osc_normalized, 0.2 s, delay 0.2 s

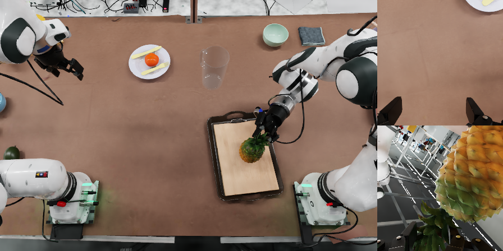R 165 -242 205, -77 61 18, -58 -56 -59, 48. L 379 471 317, 0 0 -100, -16 -99 0, 89. Camera -89 14 1026, 36 2 -93, 0 -100 -2

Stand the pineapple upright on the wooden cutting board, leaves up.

[0.003, -0.001, -0.023, 0.000, 0.000, 0.000, 0.79, 0.000, 0.000, 0.000, 0.000, 0.000, 0.000, -0.99]
